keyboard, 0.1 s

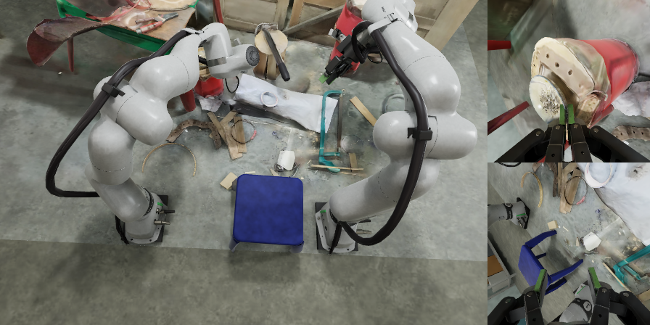R 327 897 669, -58 73 -36, 62 68 39, 60. L -133 1033 848, -53 71 47, 52 71 -48, 6. Camera 1274, 2 94 35, 100 -2 0

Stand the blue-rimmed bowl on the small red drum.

L> z12
